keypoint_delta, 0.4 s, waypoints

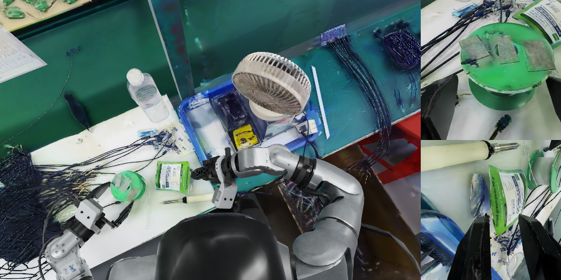R -33 652 68, -71 69 -11, -70 -71 2, 24. L -243 684 23, 53 41 74, 81 1 -58, 79. Camera 720, 0 97 25, 100 0 0

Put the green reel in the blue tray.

R570465499476484513485477553 L517514521492501504510503492
